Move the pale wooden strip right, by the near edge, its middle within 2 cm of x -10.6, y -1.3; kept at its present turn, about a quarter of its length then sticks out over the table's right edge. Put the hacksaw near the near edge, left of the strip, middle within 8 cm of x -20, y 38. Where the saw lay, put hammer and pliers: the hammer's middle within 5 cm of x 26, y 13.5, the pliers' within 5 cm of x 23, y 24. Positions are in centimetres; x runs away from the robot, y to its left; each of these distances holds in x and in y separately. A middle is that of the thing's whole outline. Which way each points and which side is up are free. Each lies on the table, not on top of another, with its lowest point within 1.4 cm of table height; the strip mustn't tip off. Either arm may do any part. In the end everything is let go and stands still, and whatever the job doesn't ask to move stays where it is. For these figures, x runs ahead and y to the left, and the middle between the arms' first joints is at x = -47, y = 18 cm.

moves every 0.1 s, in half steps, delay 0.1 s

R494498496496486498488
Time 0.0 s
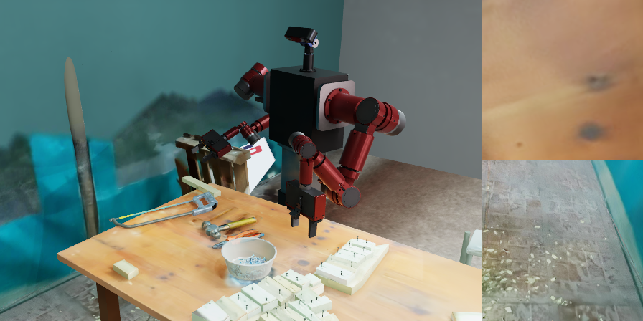C520 R446691795423539449437469571078e554655870 L551689602500600501446500584077e591667625

R486494490492470498488
R476490484492450498500
R470488480490436496500
R466486477496430498500
R464486475498428498500
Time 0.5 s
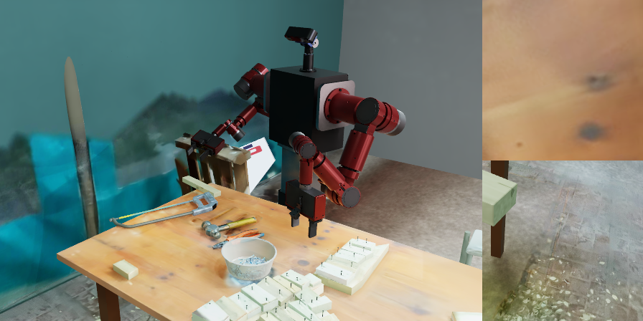C520 R442688789458534416409480537067e518646891 L551689602500600501446500584077e591667625

R466486469504428498500
R463486467512430500500e323460463
R465484457522434504500e349484436
R463480447528438510500
R471480438540448515500
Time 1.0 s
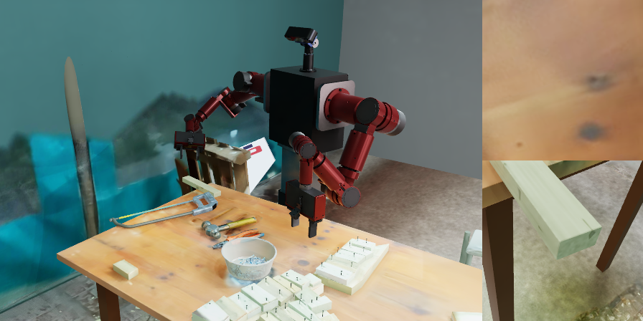C520 R438687780514545412404485478067e476635887 L551689602500600501446500584077e591667625

R477480428548458521500
R491484428552468525500
R499486428554476529500
R509488434556480531500
R515490434555486533500e438486349
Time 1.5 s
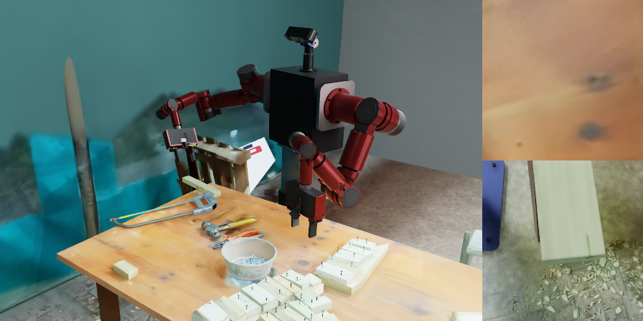C520 R437687764525584452419492443067e449632858 L551689602500600501446500584077e591667625

R517494438553488533500e467520331
R527498436550490529500
R527498448538492523500
R523496458528494518500
R512498478514498510500
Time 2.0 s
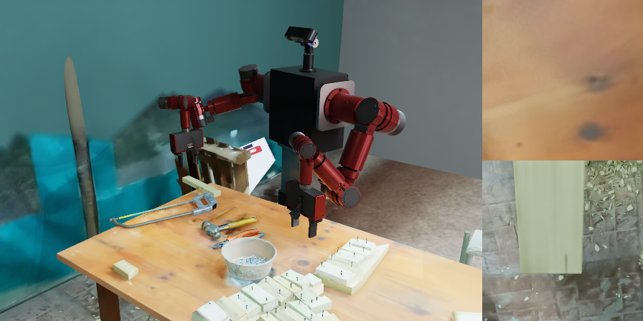C520 R441687752501600499424500435066e442633820 L551689602500600501446500584077e591667625

R508498488
hold
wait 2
R514512486
R528524474
R549540457
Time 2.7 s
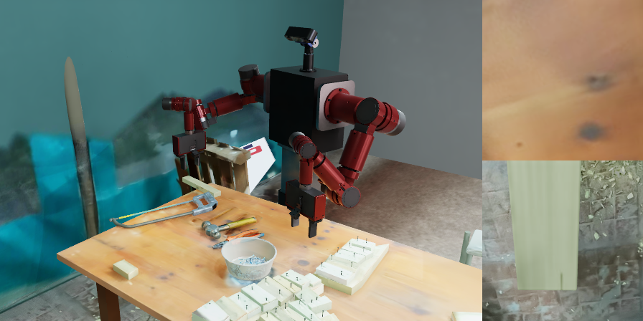C520 R444688749500600499425499434066e445635813 L551689602500600501446500584077e591667625

R561552443e541550441
R551558455e545558453
R542560469
R518550488
R506540498
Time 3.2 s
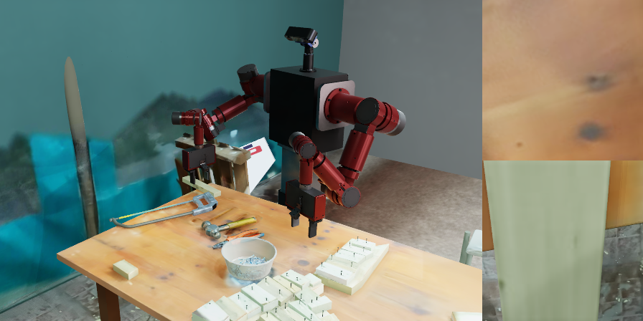C520 R454701738500600499425499434066e452644803 L551689602500600501446500584077e591667625

R502530500e518528498
R502522502e518528498
R506512498500500498460
R502504500500500498460
R500500500500500500460
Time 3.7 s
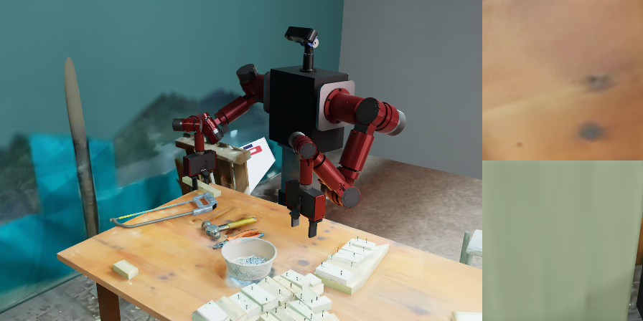C520 R455707738500600500425500434044e455649803 L551689602500600501446500584077e591667625

R500500500500500500463
R500500500500500500463
R500500500500500500463
R500482500
R500464500
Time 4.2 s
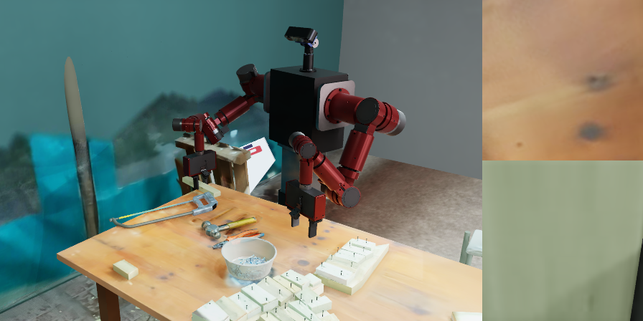C520 R455707738500600500425500434038e455649803 L551689602500600501446500584077e591667625

R500474498
R500492498
hold
hold
R524500490
R548500483
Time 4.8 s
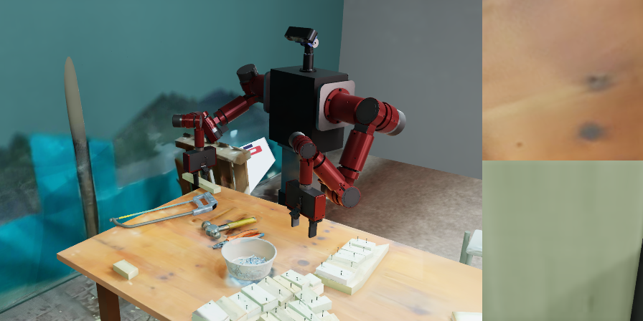C520 R456703738500600500424500435038e455648802 L551689602500600501446500584077e591667625

R556506481
R556512481
R534518489e528526486
R512522496e524526496
R508514500500500498521
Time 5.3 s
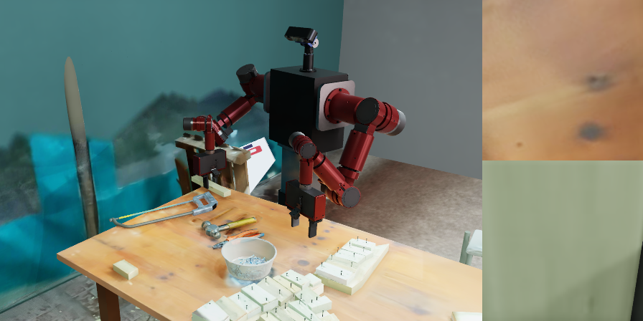C520 R466706734500600500424499435038e460651798 L551689602500600501446500584077e591667625

R502506502500500500521
R500502500500500500516
hold
hold
hold
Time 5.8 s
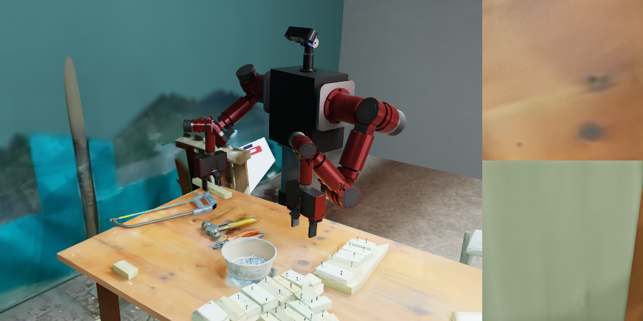C520 R467707734500600500424500435058e461652798 L551689602500600501446500584077e591667625

R500474500 L474500510496500506500
R500450500 L448500519492498512500
R496422482492510502500 L413502535488498520500
R493404466486522502500 L389502544482498526500
R489438438476540504500e510496474 L381502550482498528500
R487478418468554503500e528520478 L379502552482498528500
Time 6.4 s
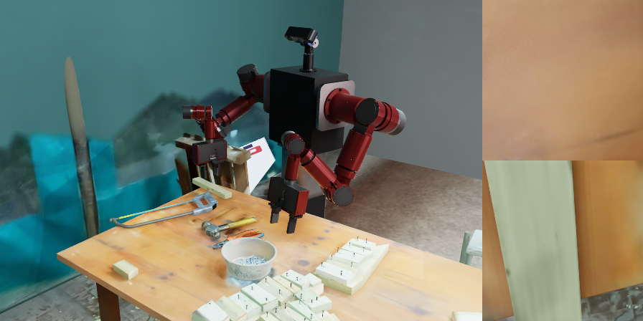C520 R465689727497599490414492450058e460648794 L527689610481597486443500582077e586668633

R495496414466558501500 L381502550482498526500
R491498416466558503500 L383502550482498526500
R491500418466556503500 L409502539486500520500
R491500418466558503500 L434502531490500514500
R491500416466558503500 L466500515496500508500e492500522
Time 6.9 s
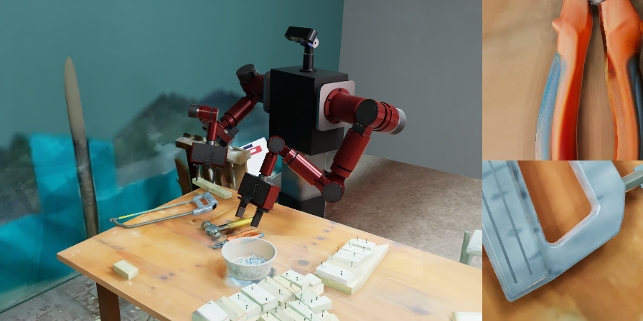C520 R461689706482592465402482503058e466652789 L502689620462588473442500581077e581669640

R493500416466556501500 L494500506e498502514
R493500418468556501500e529484458
R493500418468558503500e519460450
R485496420468556507500
R487496420470554506500
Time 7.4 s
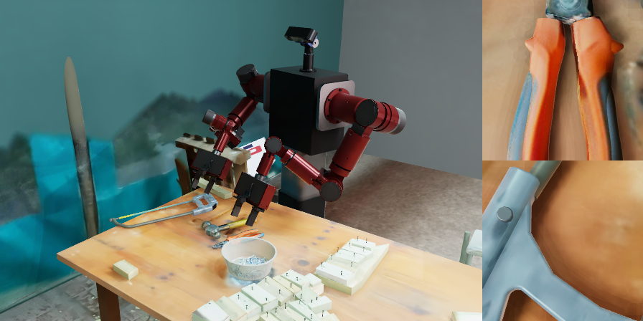C520 R458689684457578455421490560058e475649779 L499689621460587472442500581077e581669643

R491494436476542506500
R495492454482530506500
R498496476492514502500
R502496492
hold
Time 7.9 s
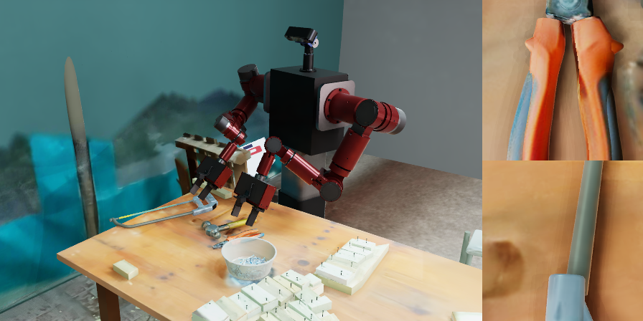C520 R456688672442569458441500581058e484638766 L499689621460587472442500581077e582670643

hold
hold
R492520498502500496492 L506518506496502506500
R482538496506502492492 L514536514492506512500
R482554496506502492500 L520556516492506510500
R488562496504500494500 L518566512494506508500
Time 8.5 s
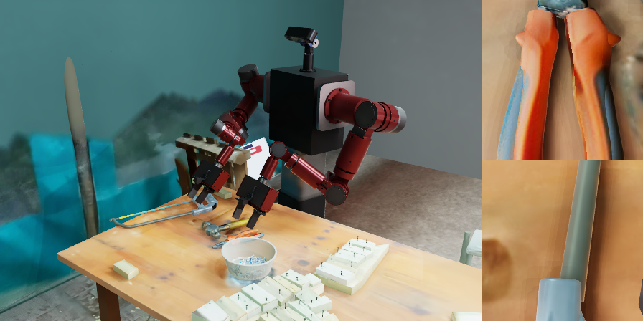C520 R454694671444572460442500581051e485637765 L501693623454584470444500583077e587673644

R494554500e522492488 L512558506
R502540502e520490490 L508546502
R494524502 L502528500
R498520502 L502520500
R502512500500500500460 L500510500500500500460
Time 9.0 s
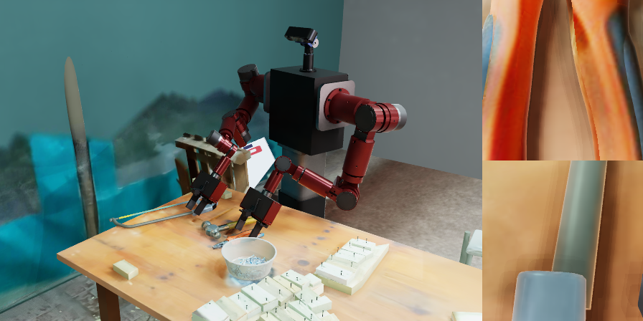C520 R452705671445574461442500581051e490636763 L502705624451582469446500584077e596678645

R502504500500500500460 L502504498500500500460
R500500500502500500465 L500502498500500500460
R500500500500500500479 L500502500500500500460
R500500500500500500479 L500502500500500500460
R498502502500500500479 L502502500500500498460
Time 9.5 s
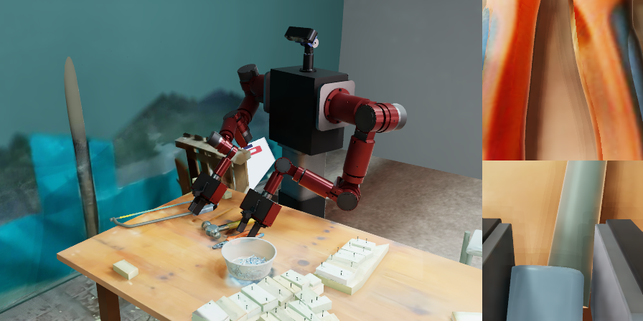C520 R452706671445574461441500581022e492637763 L502705624451582469446500584056e597678645

hold
hold
hold
hold
R500472500 L500484500
R500446500 L500466500
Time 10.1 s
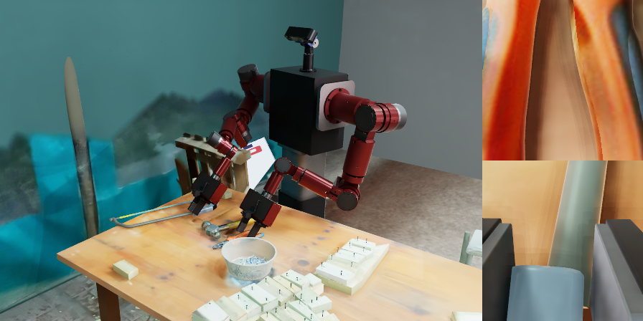C520 R453705671446574461442500581022e491636763 L503705624452582469446500584056e596678644

R496432498 L492446498
R498432498 L486434496
R498460498 L480442492
R498488498e492486498 L478456488
Re496488498 L488478492
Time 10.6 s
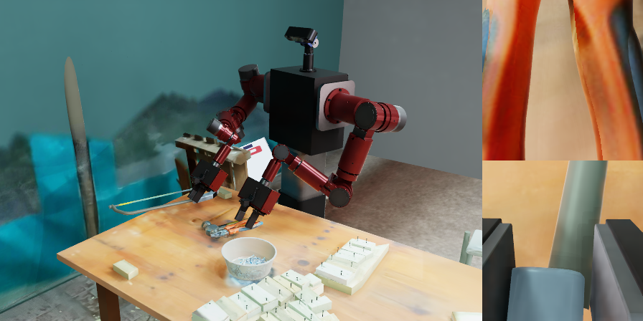C520 R453692671446574461442501581022e484633764 L500692622452582469446500584056e589674643

R494496500 L496492498
hold
hold
hold
hold
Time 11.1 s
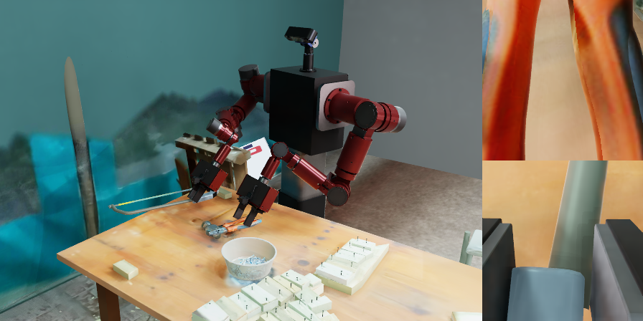C520 R453692671446574461442500581022e483632764 L499691622452582469446500584056e587673643

hold
hold
R516498506500490500490 L492490500500502502490
R534498511500480500490 L486478502
R552500519500468500490 L474462504498506504490
R568498525500460500490 L464452505498512506490
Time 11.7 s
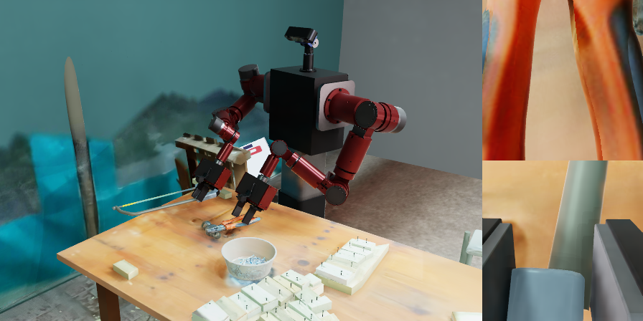C520 R460691672452574453430500572022e477635769 L496686622450581470448500586056e584671642

R572500529500458500490 L452446505498516506490
R572500527502456500490e471546550 L442442505498518508490
R574500527502456500490e481550548 L434450507498522510490
R580500527500458496490 L428460507498526510490
R576498529500456498490 L428474507498526512490
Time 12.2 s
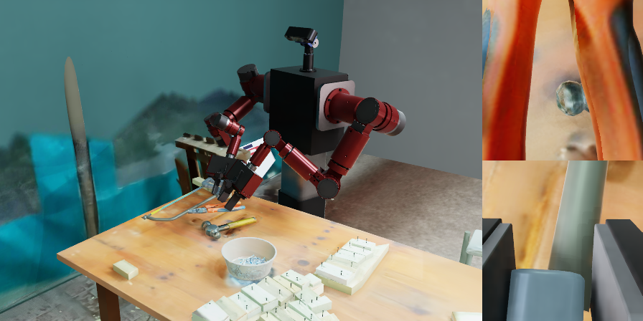C520 R481690679475574438407500537022e468644781 L480674625439577480467498594056e576663638

R574498527500456500490e493538538 L428484507496526512490
R574500525500456500490e505544534 L430498507496526510490
R580500525500458498490 L430504505496526510490
R576500521500458498490 L430512505498526510490
R576500517500456500490 L432514505498526510490
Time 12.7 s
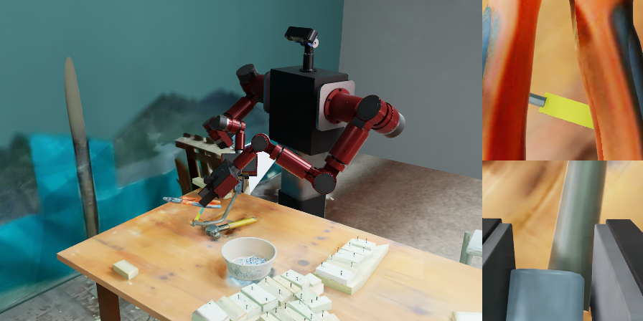C520 R500689685500574433400500500022e467651788 L462673628428570494490498599056e572657633

R574500515500456500490e518524506 L438524503498524510490
R576500511500456500490e526528502 L442536501498520508490
R582502507500458496490 L456548497498512504490
R578504503500456498490 L468552495
R576504499500456500490 L478556496
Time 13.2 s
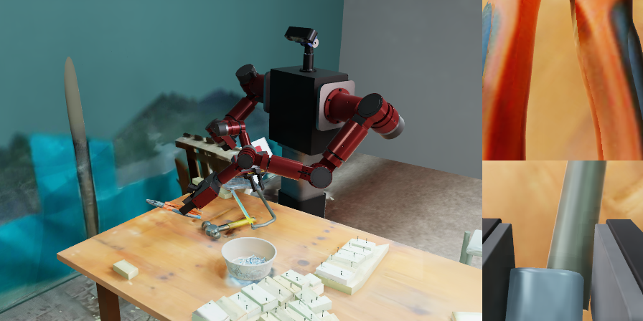C520 R520690688528574439409500459022e470654788 L448682629424564506508500600056e568651631

R576504495500458500490e538504469 L484556496
R566518497500464500490e544512473 L488552498
R562530497500468498490 L488548498
R534538499502482500490 L490538500
R512540500 L492530500
